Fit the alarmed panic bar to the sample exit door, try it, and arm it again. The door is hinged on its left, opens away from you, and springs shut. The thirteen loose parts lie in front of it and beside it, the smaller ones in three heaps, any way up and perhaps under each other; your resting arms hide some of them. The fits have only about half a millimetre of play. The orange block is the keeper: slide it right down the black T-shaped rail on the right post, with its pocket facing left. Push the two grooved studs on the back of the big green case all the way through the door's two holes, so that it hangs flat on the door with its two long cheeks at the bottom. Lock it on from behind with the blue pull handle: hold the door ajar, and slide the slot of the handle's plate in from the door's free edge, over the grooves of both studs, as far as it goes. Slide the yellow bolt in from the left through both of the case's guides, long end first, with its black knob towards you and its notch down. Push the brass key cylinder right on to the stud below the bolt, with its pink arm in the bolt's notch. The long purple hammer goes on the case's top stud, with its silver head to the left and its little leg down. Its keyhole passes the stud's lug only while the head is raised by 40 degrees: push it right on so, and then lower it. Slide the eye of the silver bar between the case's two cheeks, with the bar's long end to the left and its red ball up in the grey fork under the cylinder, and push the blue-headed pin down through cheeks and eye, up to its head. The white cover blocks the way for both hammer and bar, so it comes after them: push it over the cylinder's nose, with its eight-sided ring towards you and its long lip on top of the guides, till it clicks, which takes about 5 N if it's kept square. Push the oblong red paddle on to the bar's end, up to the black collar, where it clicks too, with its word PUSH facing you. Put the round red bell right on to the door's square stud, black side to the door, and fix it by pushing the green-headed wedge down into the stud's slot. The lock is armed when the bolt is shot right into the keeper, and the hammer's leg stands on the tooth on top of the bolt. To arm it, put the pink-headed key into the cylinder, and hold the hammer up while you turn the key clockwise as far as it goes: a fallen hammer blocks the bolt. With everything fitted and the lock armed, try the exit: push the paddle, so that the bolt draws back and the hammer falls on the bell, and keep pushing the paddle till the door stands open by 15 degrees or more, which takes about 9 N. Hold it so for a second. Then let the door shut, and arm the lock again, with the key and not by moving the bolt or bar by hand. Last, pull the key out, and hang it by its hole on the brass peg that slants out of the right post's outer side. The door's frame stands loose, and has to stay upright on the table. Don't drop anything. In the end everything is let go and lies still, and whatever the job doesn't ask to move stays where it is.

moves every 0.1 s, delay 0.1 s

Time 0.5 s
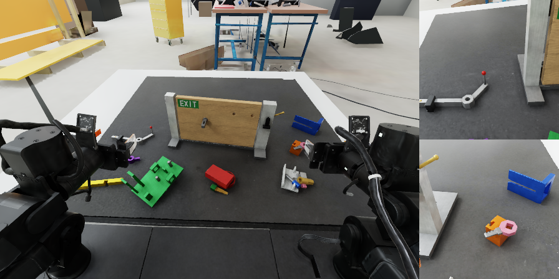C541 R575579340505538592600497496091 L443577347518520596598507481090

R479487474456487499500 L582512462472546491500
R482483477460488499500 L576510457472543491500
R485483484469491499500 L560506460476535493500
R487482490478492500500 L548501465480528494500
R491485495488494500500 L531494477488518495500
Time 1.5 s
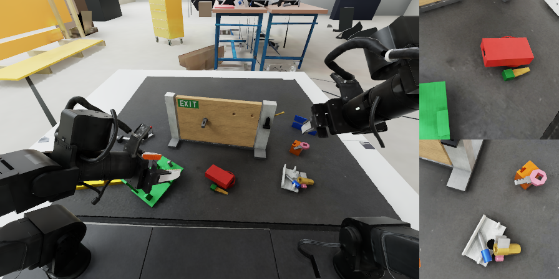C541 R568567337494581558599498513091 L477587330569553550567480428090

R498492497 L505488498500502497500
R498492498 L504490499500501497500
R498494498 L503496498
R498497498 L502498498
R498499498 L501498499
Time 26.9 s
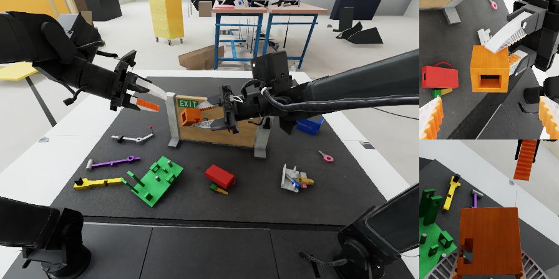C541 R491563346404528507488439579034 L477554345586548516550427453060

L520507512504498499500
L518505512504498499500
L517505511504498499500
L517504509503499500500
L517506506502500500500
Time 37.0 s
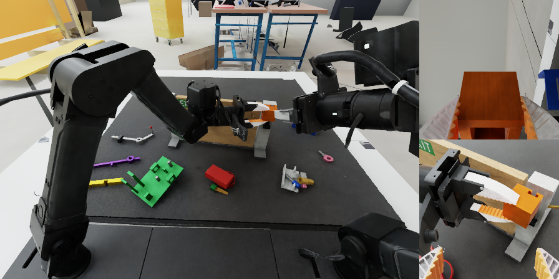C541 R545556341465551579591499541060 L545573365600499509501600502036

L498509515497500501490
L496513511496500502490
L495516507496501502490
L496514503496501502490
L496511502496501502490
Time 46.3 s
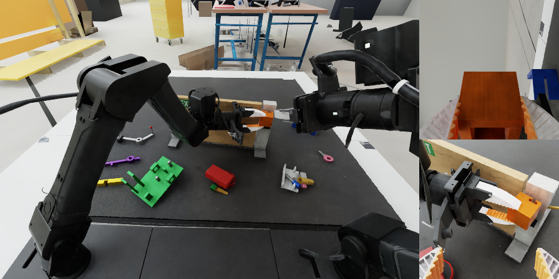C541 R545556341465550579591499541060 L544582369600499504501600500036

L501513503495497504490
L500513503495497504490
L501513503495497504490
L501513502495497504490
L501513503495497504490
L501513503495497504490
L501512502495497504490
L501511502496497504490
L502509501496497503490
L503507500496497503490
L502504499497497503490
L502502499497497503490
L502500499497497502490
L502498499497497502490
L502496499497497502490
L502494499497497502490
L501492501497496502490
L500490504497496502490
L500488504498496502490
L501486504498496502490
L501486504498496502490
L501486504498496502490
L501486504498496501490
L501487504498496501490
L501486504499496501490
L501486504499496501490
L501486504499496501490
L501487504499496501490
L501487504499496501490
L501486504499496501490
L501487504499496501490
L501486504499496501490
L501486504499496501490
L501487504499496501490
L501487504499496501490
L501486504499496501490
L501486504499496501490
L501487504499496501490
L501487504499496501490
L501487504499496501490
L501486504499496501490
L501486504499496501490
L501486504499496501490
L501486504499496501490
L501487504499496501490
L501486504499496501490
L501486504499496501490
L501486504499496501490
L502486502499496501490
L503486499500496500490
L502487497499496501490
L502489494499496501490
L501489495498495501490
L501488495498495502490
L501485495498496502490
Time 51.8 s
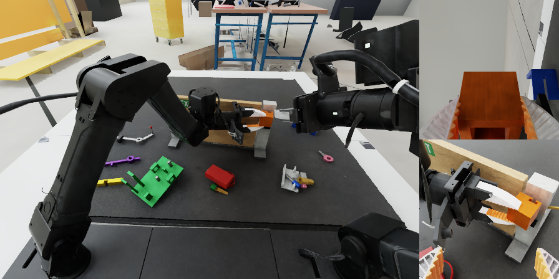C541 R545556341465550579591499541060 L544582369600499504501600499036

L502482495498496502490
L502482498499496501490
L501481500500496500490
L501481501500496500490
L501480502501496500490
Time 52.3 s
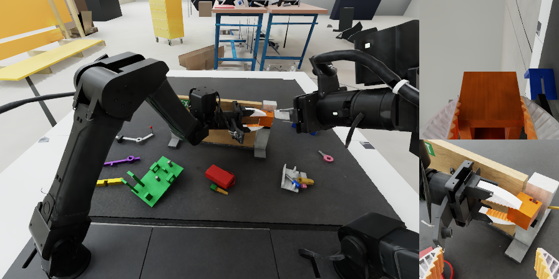C541 R545556341465550579591499541060 L544581369600501505500600498036

L501480502501496500490
L502480501501496499490
L502480501501496499490
L502480501501496499490
L501481502501496499490
L501482502502497498490
L501483502503497498490
L500485501503498498490
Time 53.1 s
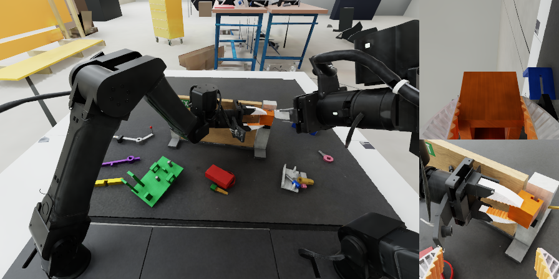C541 R545556341465550579591499541060 L544580369600502506498600496036

L500486501503498498490
L499494498
L499507493498503501490
L499512493497503502490
L499512493497503502490
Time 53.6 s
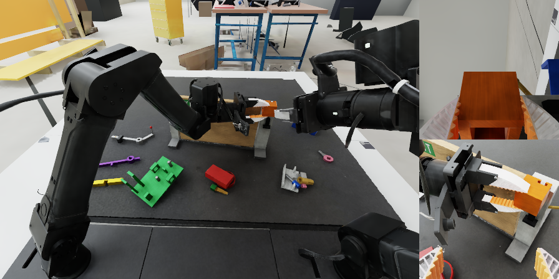C541 R545556341465550579591499541060 L545574371599498511502600501036

L499511494498503502490
L499511494498503502490
L499511494498503502490
L499511494498503502490
L499510495498503502490
L499508496498502502490
L500507497498502501490
L500507498
L500505499
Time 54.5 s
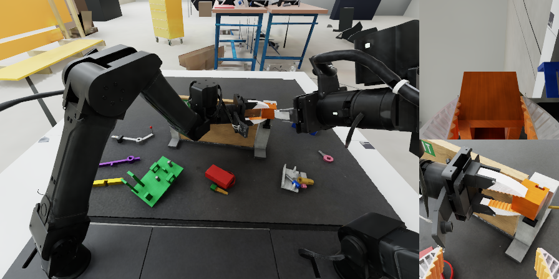C541 R545556341465550579591499541060 L545575370600499509501600500036

L500505499
L500505500
L500505501
L500504501
L500504501
L500504501
L500504501
L500503501
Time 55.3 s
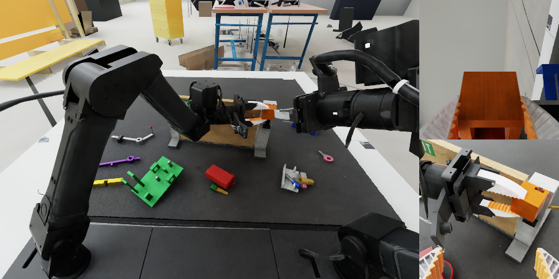C541 R545556341465550579591499541060 L545576369600500509501600499036

hold
hold
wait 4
L501501502
L501502502
L501504503
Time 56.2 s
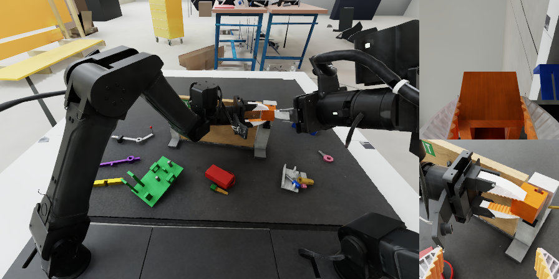C541 R545556341465550579591499541060 L545577369600500509500600498036

L502503503
L502500502
L502497502
L502497502
L502497502
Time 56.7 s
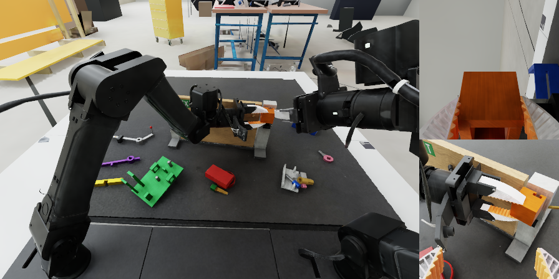C541 R545556341465550579591499541060 L545579370600500509500600498036

L502497502
L502497502
L502497502
L502497501
L501497501
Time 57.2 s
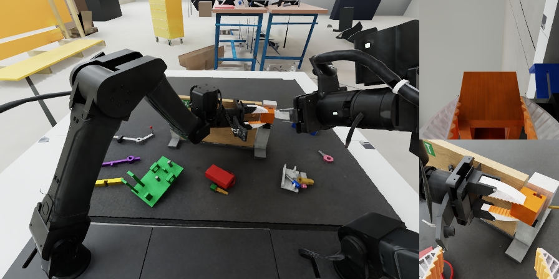C541 R545556341465550579591499541060 L545579370600500509500600498036

L501497501
L501497501
L501498500
L500499500
hold
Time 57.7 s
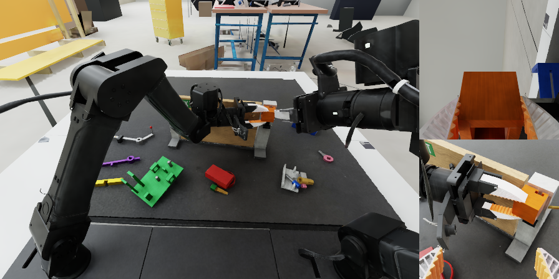C541 R545556341465550579591499541060 L545578370600500509501600499036

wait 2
L500500499
L500501499
L500503500501500500490
L500504500
L500505500
L500507500
L500507500500500500490
L500510500
L500513499499500501490
L500514499
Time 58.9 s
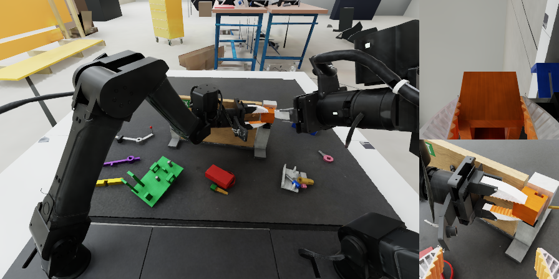C541 R545556341465550579591499541060 L545579370600499509501600500036

L499515499497500502490
L499515499497500502490
L499515499497500503490
L499515499497500503490
L499515499497500503490
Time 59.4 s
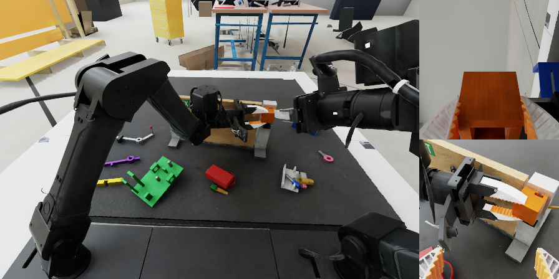C541 R545556341465550579591499541060 L545579370600498509502600500036

L499515499497500503490
L500514499497500503490
L500511498497501502490
L500510498497501502490
L500510498497501502490
L500509498497501502490
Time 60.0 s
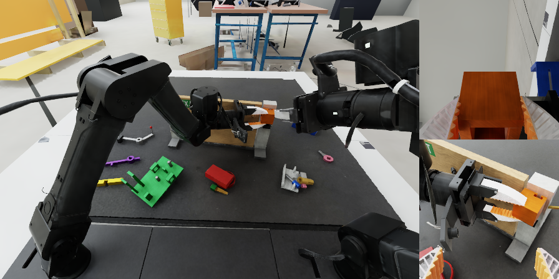C541 R545556341465550579591499541060 L545581371600498509502600500036

L499506498498501502490
L499502498
L499502498
L499502498
L499502498
L499501498
L499501498
L499501498
L499501498
L499501498
L499501498
L499501498
L500503498499500501507
L500505498
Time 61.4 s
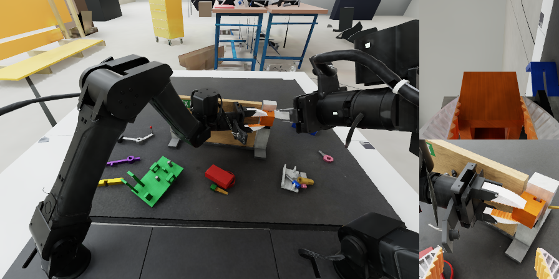C541 R545556341465550579591499541060 L545582371600499509501600499036

L500510497498500501500
L501515497497500502500
L501519496497500502500
L501523496496500502500
L501525496496500502500
L501527496496500503500
L501528496496500503500
L501527496496500503500
L501524496496500502500
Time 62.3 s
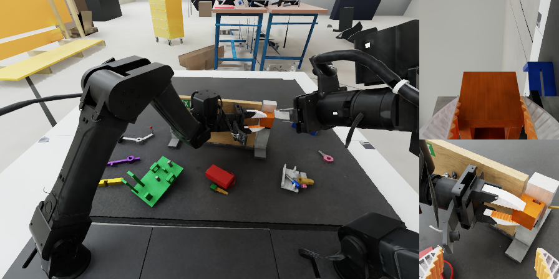C541 R545556341465550579591499541060 L545584371600500509500600499036

L501524496496500502500
L501524496496500502500
L501523496496500502500
L501523496496500502500
L500519497496500502500
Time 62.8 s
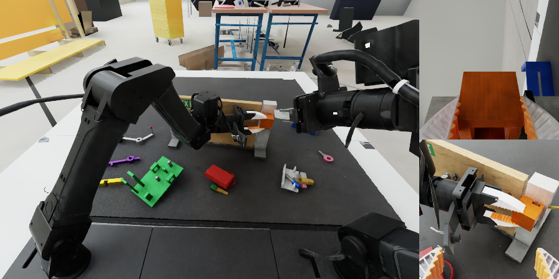C541 R545556341465550579591499541060 L545586371600500509500600499036

L500516497496500502500
L500515497497500502500
L501515496497500502500
L501515496497500502500
L501515496497500502500
L500515497497500502500
L500515497497500502500
L500515497497500502500
L500515497497500502500
L500515497497500502500
L500514497497500502500
L501513497497500501500
L500511497
L500510498498500501500
L500508498499500500500
L500506498
L500504498
L500502499500500499500
L500501499
L500499499501500499500
hold
L500499499
hold
hold
hold
hold
L500503499500500500500
L500507499498500501500
L500511498497500501500
L500516498496500502500
L500516498496500502500
L500516498497500502500
L500516498497500502500
L500516498497500502500
L500516498497500502500
L500516498497500502500
L500516498497500502500
L500516498497500502500
L500516498497500502500
L500516498497500502500
L500516498497500502500
L500516498497500502500
L500516498497500502500
L500516498497500502500
L500516498497500502500
L500515498497500502500
L500514498497500501500
L500512498
L500510498498500501500
L500509499499500500500
L500507499
L500505499
L500503499500500499500
L500502499
L500500499501500499500
hold
L500500499
hold
hold
hold
hold
L500504499499500500500
L500508498498500501500
L500512498497500501500
L500516498496500502500
L500516498497500502500
L500517498497500502500
L500517498497500502500
L500517498497500502500
L500516498497500502500
L500517498497500502500
L500516498497500502500
L500516498497500502500
L500516498497500502500
L500516498497500502500
L500516498497500502500
L500516498497500502500
L500516498497500502500
L500516498497500502500
L500516498497500502500
L500515498497500502500
L500514498497500501500
L500512498
L500511498498500501500
L500509498499500500500
L500507498
L500505498
L500503499500500499500
L500502499
L501500499501500499500
hold
L501500499
hold
hold
hold
hold
L500503499500500499500
L500506498498500500500
L500510498497500501500
L500514498497500502500
L500515498497500502500
L500516498497500502500
L500517498497500502500
L500517498497500502500
L500517498497500502500
L500517498497500502500
L500517498497500502500
L500517498497500502500
L500517498497500502500
L500517498497500502500
L500516498497500502500
L500516498497500502500
L500516498497500502500
L500516498497500502500
L500516498497500502500
L500516498497500502500
L500516498497500502500
L500515498497500502500
L500514498497500501500
L500512498
L500510498498500501500
L500509498499500500500
L500507498
L500505498
L500503499500500499500
L500502499
L501500499501500499500
hold
L501500499
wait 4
L501501499
L501503499
L500506498499500500500
L500510498
L500514498498500501500
L500517498
L500518498497500502500
L500518498497500502500
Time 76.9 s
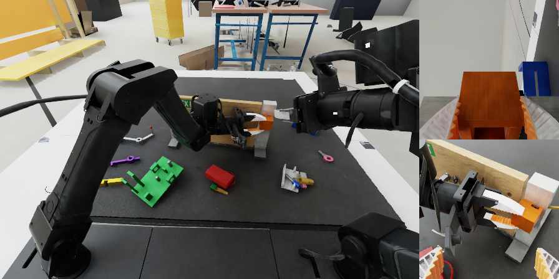C541 R545556341465550579591499541060 L545587371600500510500600499036

L500516498497500502500
L500516498497500502500
L500516498497500502500
L500516498497500502500
L500516498497500502500
L500515498496500502500
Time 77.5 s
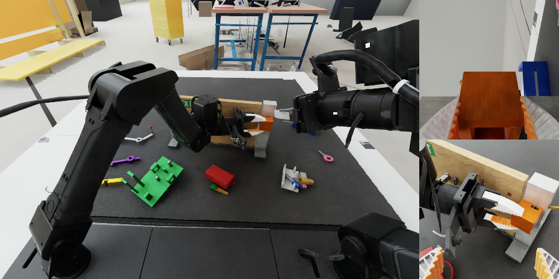C541 R545556341465550579591499541060 L545587371600500510501600499036

L500515498496500503500
L499515498496500503500
L500515498496500503500
L500515498496500503500
L500515498496500503500
L499515498496500503500
L499515498496500503500
L500515498496500503500
L500508499498500501516
L500500500500500500516
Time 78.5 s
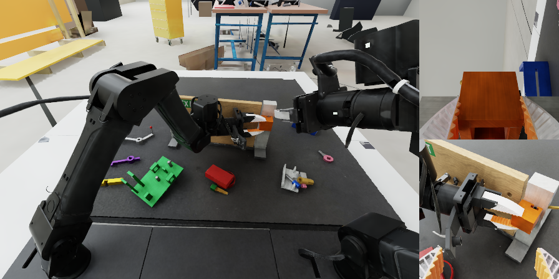C541 R545556341465550579591499541060 L545587371600499509501600499039

L500498501500500500509
L500493501
L501493501
L501493501
L501493501
L501493501
L501493501
L501493501
L500494501
L501494501
L500494501
L500494501
L501494501
L498493500
L496493498501501499500
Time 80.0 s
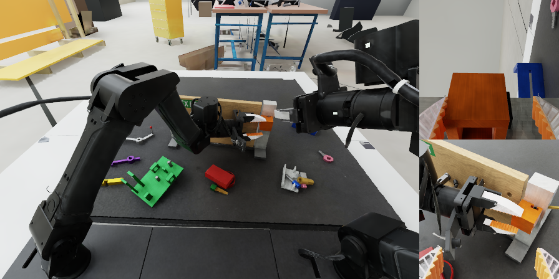C541 R545556341465550579591499541060 L545589370600501509500600497051

L487491497
L478490496502501498500
L468492500500498499500
L463493506499493500500
L457500510490482504500
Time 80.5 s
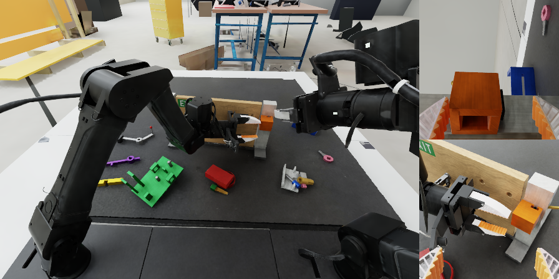C541 R545556341465550579591499541060 L537594367599507507493599489051

L457492513486473506500
L454486507481463510500
L448489505477456515500
L440495499474452519500
L436500495472451521500
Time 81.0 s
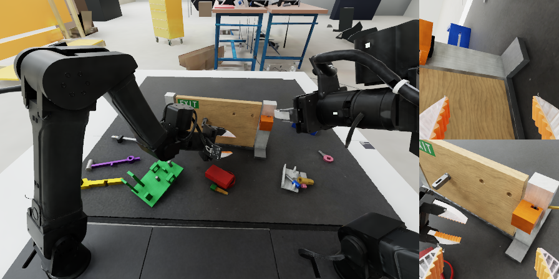C541 R545556341465550579591499541060 L516601360587538531482584449051

L436500490473452522500
L434499488474453522500
L435497487476454521500
L435496486477455521500
L437491485478456521500
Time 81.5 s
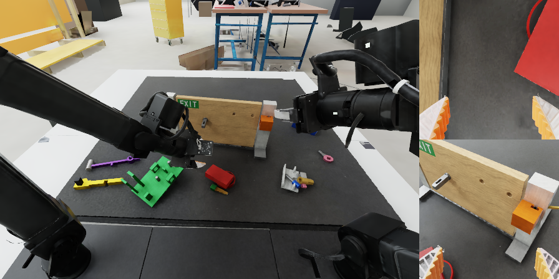C541 R545556341465550579591499541060 L493603348552575541494551414051

L441482488479456520500
L445473491481456518500
L446472491481456518500
L446473490480456518500
L448475491480457519500
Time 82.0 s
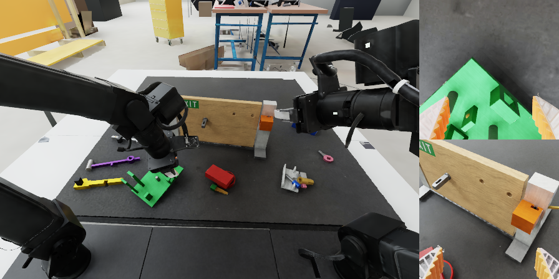C541 R545556341465550579591499541060 L475600339516596524524520405051

L449480493479458519500
L451484493478460520500
L455486497481464518500
L461488501483468516500
L469491507489475513500
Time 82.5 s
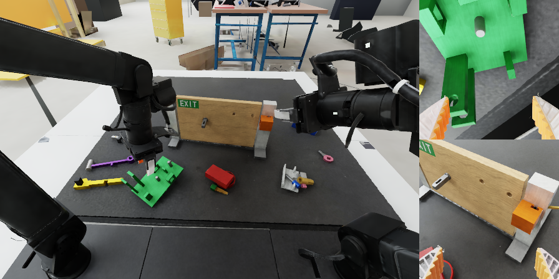C541 R545556341465550579591499541060 L457596333489599489566499425051

L477494512493481509500
L487496517500489505500
L493498521505494503500
L498498521507498502500
L500497520507499501500
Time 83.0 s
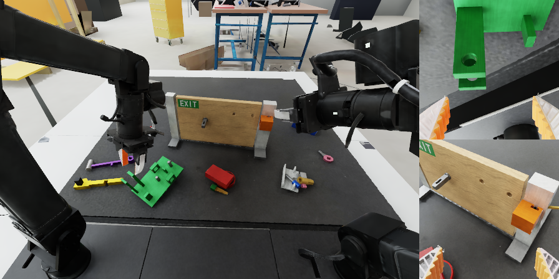C541 R545556341465550579591499541060 L449596332484595472580496441051

L500497520508500501500
L500497520508500501500
L500497519508500501500
L499497519508500501500
L499498518507500501500
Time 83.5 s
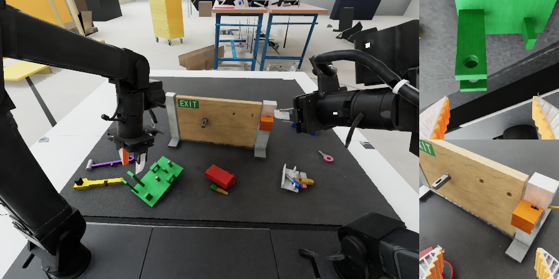C541 R545556341465550579591499541060 L450595333485595473581496441051

L499500514506500501500
L499501511505501502500
L499502508504501502500
L499502507503501501500
L500501504
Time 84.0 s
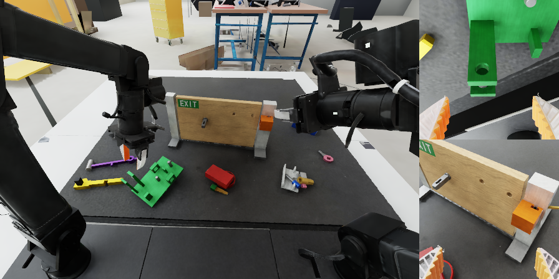C541 R545556341465550579591499541060 L449595336484596476581499442051

L500500503
hold
hold
hold
hold
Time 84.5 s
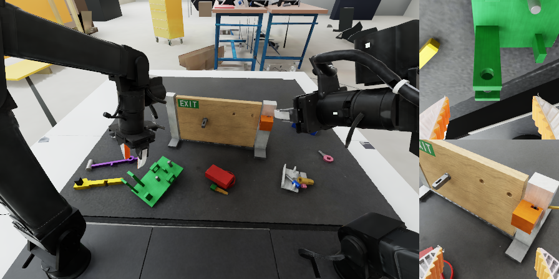C541 R545556341465550579591499541060 L449595337484596478581500441051

hold
L501504502501501499500
L501509505503501499500
L499516504503501499500
L496522500
L494525494
L494525492
L494524493
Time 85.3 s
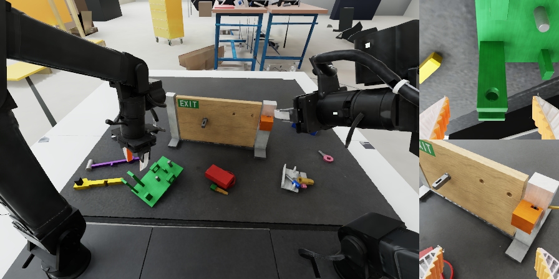C541 R545556341465550579591499541060 L449600338485597482581502442051

L494523492
L494521491
L494519490497501501500
L494515490497501501500
L494512489496500501500
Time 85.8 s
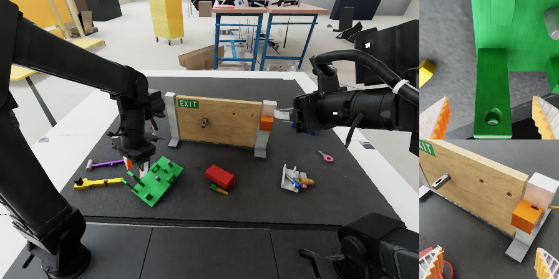C541 R545556341465550579591499541060 L448606337485597482581502441051

L495509489496501501500
L495507490496501501500
L496506491497501501500
L496506491497501501500
L496506491497501501500
L496506491497501501500
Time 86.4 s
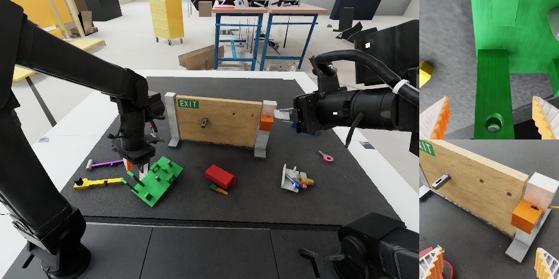C541 R545556341465550579591499541060 L448607336485597481581501441051

L497504492497501501500
L498502496
L499501498
L499501498
hold
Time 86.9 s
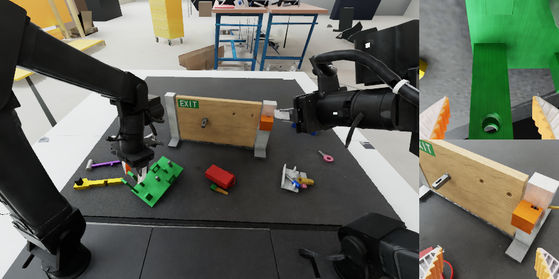C541 R545556341465550579591499541060 L447608334484596479581501441051

hold
hold
hold
L500500500500499500460
L500500500500499500460
L500500500500499500476
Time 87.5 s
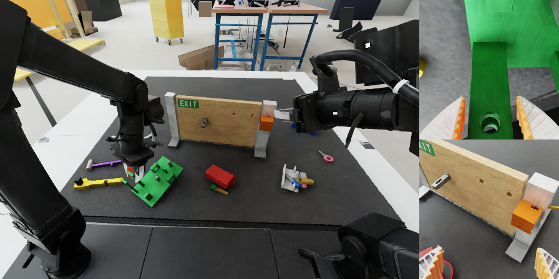C541 R545556341465550579591499541060 L447608334484596479580500441028

L500500500500499500485
L500500500500500500485
L500500500500500500485
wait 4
R493495504505494502500 L498495496498500501490
R486489508510488504500 L497490492496500502490
R485494519515482504500 L496480492496499502490
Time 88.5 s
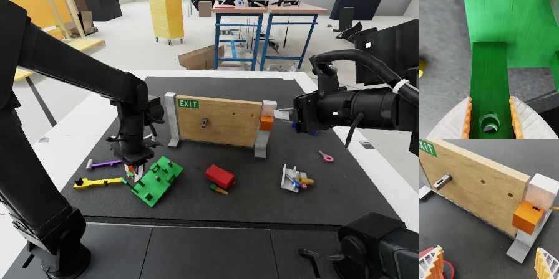C541 R544555341463549579591499542060 L447608334484596479581500441024

R485500527519478504500 L495470491496499503490
R491516533517478503500 L499464502503498503490
R494526534516478502500 L505461517512497503490
R497528527511482502500 L518463536529496504490
R498526520507486501500 L529463549542494504490
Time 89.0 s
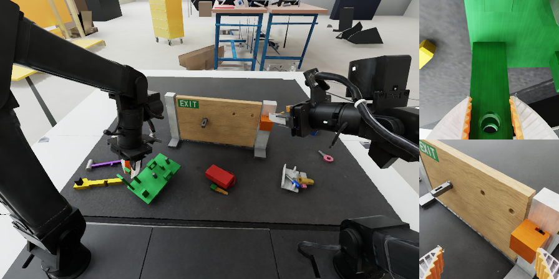C541 R545566353450541576583499555060 L446603335479596480581505442024

R498517511504491501500 L547458553553493500490
R500513506501495500500 L559452559561490494490
R499508501500497500500 L567442551563488485490
R498506499 L570436542561487478490
R498504499 L566434529554487473490
